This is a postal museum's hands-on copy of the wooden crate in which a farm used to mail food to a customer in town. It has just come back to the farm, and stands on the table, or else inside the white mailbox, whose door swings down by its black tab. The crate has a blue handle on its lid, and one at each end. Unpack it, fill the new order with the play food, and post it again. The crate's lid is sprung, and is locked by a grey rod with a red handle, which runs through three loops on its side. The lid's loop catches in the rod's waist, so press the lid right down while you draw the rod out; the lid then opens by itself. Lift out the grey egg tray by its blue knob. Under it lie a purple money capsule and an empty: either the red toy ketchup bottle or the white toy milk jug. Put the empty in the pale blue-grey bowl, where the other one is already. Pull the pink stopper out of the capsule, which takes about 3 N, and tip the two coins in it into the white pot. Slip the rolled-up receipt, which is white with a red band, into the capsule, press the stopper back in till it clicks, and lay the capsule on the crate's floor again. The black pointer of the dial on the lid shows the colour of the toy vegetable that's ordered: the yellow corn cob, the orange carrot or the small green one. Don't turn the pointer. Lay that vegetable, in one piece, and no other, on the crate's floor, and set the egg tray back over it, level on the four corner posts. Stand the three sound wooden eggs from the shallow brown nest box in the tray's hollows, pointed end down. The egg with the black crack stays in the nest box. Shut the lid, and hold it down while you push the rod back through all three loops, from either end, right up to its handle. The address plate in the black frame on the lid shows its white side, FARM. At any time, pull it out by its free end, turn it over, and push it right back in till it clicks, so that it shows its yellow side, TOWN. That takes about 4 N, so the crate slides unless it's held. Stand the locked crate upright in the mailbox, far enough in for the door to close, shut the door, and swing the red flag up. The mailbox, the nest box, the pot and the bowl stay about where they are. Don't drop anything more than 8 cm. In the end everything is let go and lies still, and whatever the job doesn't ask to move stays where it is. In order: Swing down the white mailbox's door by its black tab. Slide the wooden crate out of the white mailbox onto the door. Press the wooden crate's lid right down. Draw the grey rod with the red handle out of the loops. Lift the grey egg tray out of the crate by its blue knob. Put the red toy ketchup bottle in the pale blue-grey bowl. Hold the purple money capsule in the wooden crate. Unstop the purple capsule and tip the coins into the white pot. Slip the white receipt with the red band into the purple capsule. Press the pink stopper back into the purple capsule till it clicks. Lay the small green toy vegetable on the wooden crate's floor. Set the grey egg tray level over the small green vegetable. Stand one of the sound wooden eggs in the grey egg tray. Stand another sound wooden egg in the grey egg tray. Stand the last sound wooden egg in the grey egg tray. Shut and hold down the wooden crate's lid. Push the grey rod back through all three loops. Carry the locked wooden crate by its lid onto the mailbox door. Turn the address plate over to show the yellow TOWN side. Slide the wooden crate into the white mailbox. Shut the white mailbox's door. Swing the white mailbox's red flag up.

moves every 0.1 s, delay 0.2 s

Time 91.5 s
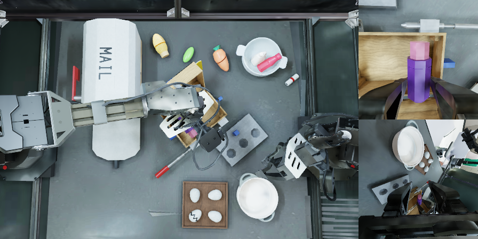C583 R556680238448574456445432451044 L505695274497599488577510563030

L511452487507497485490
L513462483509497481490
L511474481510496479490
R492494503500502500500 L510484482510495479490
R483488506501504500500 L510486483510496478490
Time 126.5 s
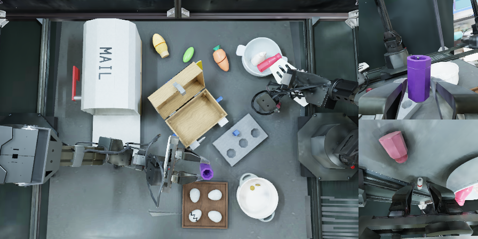C583 R592713308528593522439500579024 L522682239598494482516476596031

R500500500500500500486
R500500500500500500486
R500500500500500500486
R500489500
R500478500
R496470498500500501490
R492468498499500503490
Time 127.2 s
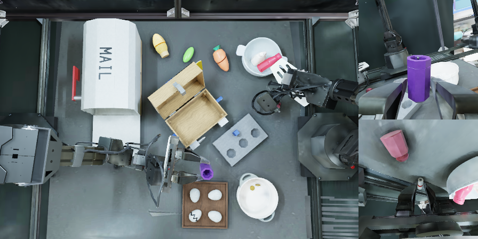C583 R593711307529593522438501579015 L522682239598494482516476596031

R485471491497499506490
R478475486496498509490
R472479479494497511490
R467480476493497513490
R466481475493497513490
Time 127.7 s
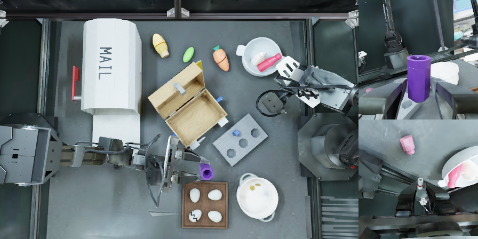C583 R589699302522596516438501579015 L522682239598494482516476596031

R466480475492497514490
R466480473492496514490
R465479472492496514490
R474485481495497510490
R474485481495497510490
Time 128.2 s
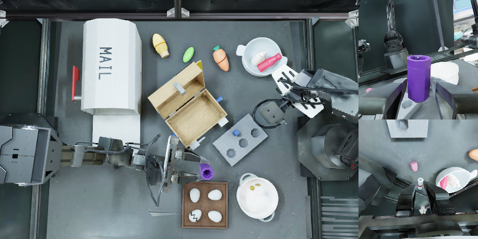C583 R578693291505600506437499577015 L522682239598494482516476596031

R471483478493497512490
R466479473492496514490
R475484481495497510490
R474484480495497510490
R471482477493496512490
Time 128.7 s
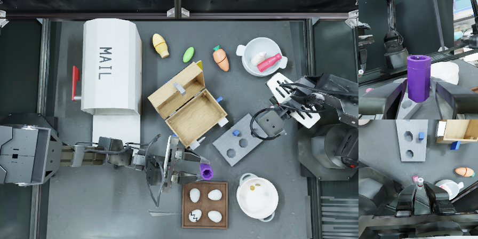C583 R568687281489599495435497576015 L522682239598494482516476596031

R466478472492496514490
R475483480494497510490
R474482480494497511490
R471480476493497512490
R466478471492496514490
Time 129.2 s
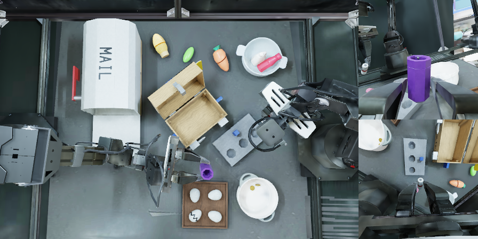C583 R560682272478596486433495574015 L522682239598494482516476596030

R474482479495497511490
R474482479495497511490
R470479476493497513490
R466476471492496515490
R474481479494497511490
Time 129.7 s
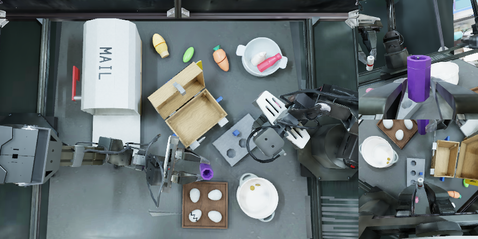C583 R550676262464590475432493573015 L522682239598494482516476596030

R474481478494497511490
R471479475493497513490
R467477469491497515490
R475482478494498511490
R474480478494498511490
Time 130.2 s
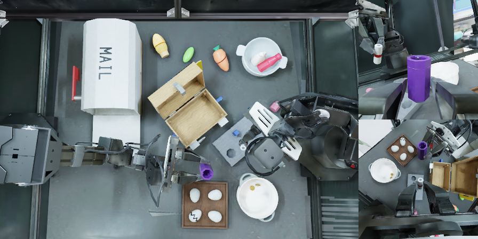C583 R541670253453581466431490571015 L522682239598494482516476596030

R471478475493497512490
R469477471492497513490
R469477470491497513490
R469476471491498514490
R477480479494499510490
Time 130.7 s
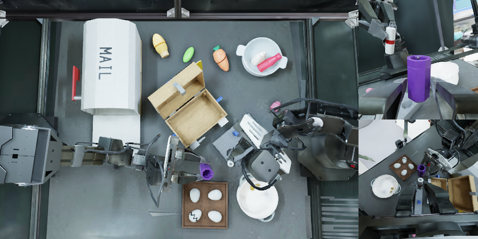C583 R531664242442568456430486570015 L522682239598494482516476596030

R481482483495499508490
R482482483495498509490
R481483482495498509490
R481484483495498509490
R485486486496499507490
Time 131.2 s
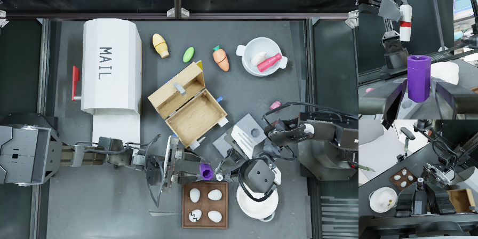C583 R524660235436558450431484570015 L522682239598494482516476596030

R490492492497499505490
R493497495498499504490
R494500497498499503490
R496503498
R497501499
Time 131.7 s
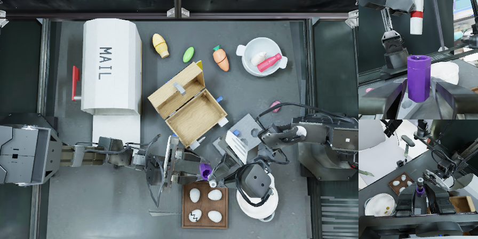C583 R520659233433553447430482569015 L522682239598494482516476596030

R498502500
R498503501
R498502501
R498499500
R498498500
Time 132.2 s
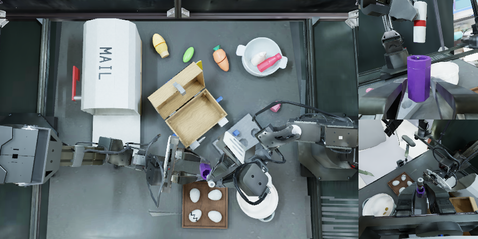C583 R520662233434552446430482569015 L522682239598494482516476596030

R498497499
R498497499
R498497499
R498497499
R498497499
R498496499
R498497499
R499497499
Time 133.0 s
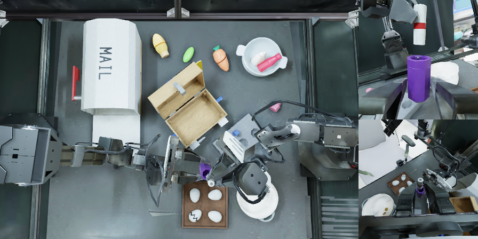C583 R520662233434552446430482569015 L522682239598494482516476596030

R499497500
R499497500
R499497500
R498497500
R498497500
R498497500
R498497500
R498497500
R498497500
R499498500
R499498500
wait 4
R499502501
R498505501501501499490
R498509502
R499508501
R500508500500500498490
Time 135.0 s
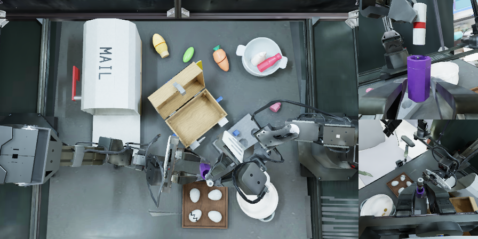C583 R519663233433552447431482570015 L522682239598494482516476596030

R501509500
R501508500501500498490
R501506500
R502505499
R502504499
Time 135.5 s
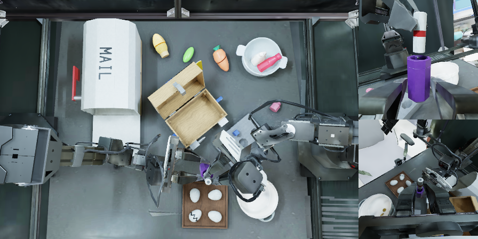C583 R518665234433553448431482570015 L522682239598494482516476596030

R502504499
R502504499
R502504499
R502504498
R502503499
R502502499
R502502499
R502502499
R502502499
R502502499
R501501499
R501501499
R501501499
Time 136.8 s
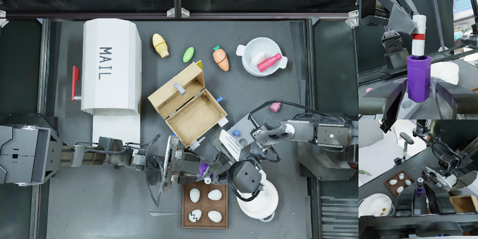C583 R518665234433554448431482570015 L522682239598494482516476596030

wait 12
R501501500
R502502501
R501503501
R500505502
R499506503
R500506504
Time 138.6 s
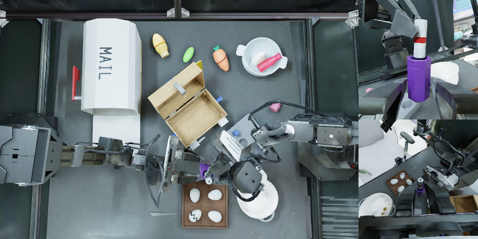C583 R519667234434554448431483570015 L522682239598494482516476596030

R499505505
R499506505
R499504505
R499502504
R499500503
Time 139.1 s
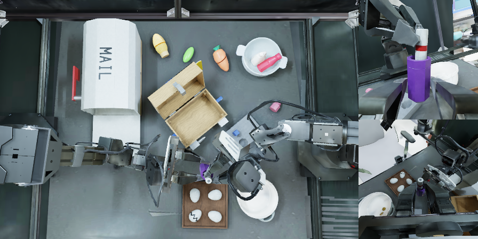C583 R519669234434554447430483570015 L522682239598494482516476596030

R499500504
R499500504
R500500503
R500499502
R500499502
R500499502
R500499502
R500499502
R500499502
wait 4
R500500501500500500516
R500500500500500500516
R500500500500500500513
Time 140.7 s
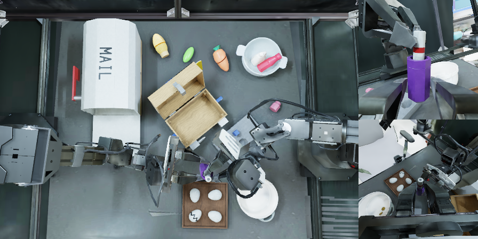C583 R519669235434554448431483570017 L522683239598494482516476596030

hold
hold
hold
hold
hold
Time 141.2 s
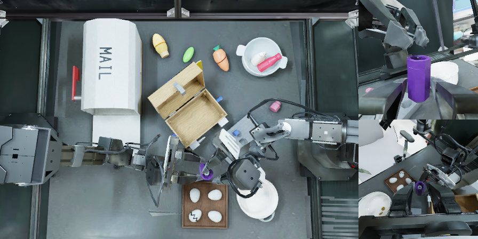C583 R519669235434554448431483570030 L522683239598494482516476596030

hold
R500492498
R500484496
R501479497501500499500
R501478497502499499500
R505486502504499497500
R509493507506499495500
R515501514509499492500
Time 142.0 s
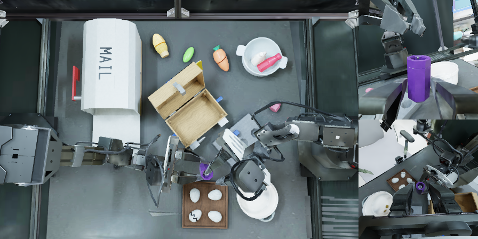C583 R522664235436557449431485570030 L522683239598494482516476596030

R519506521511500490500
R522510527513500488505
R524512529514501487505
R517508522511501491500
R517508522511500491500
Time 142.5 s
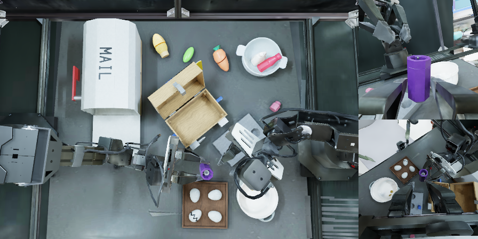C583 R531669241446573457428487568033 L522683239598494482516476596030

R521511525512500489500
R516509522510501491500
R517509523510501491500
R521512525511501489500
R517509521509501491500
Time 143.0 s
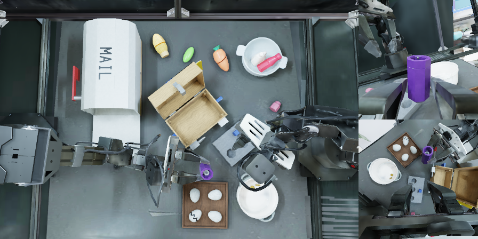C583 R540674250459586470425488566034 L522683239598494482516476596030

R519511522510502490505
R524514525512502487505
R520513520510501489500
R521513521510501489500
R524515524511501488500
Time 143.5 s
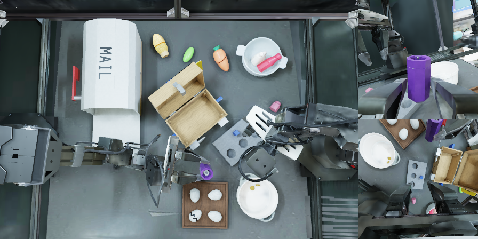C583 R550679260475596486424490565038 L522683239598494482516476596030

R520513521509501489500
R521514522510501489500
R525516525512501487500
R521513520510501489500
R522514521510501488505
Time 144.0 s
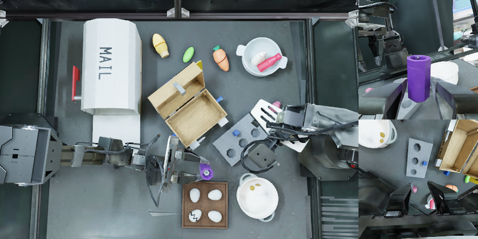C583 R559684268489599499423492564038 L522683239598494482516476596030

R525516524511501487505
R521513520509500489500
R522513521510501488500
R523514523511501488500
R518511518509500490500
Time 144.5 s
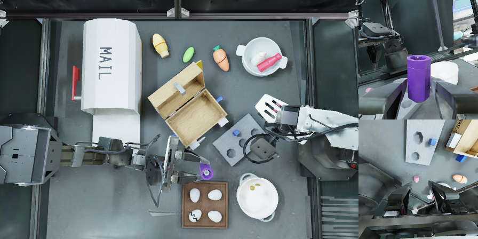C583 R568690276506599514423496564043 L522683239598494482516476596030

R516510516507500491500
R515510515507500492500
R515510514507501493500
R511511511505501494500
R506511508503500496500
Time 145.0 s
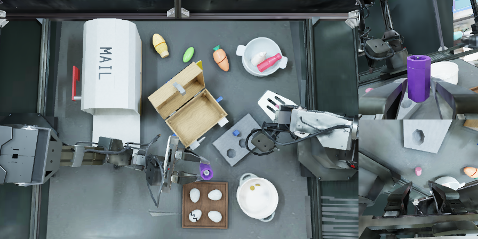C583 R577695284520595525423499564043 L522683239598494482516476596030

R505511506502500497500
R504510505
R504509504502500498500
R502509503
R502510502
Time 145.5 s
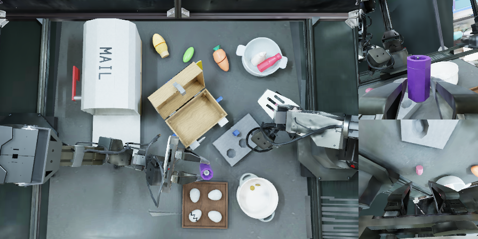C583 R578698285523593528423500564043 L522683239598494482516476596030

R501508502
R501505502
R501503501
R501502501
R501502501
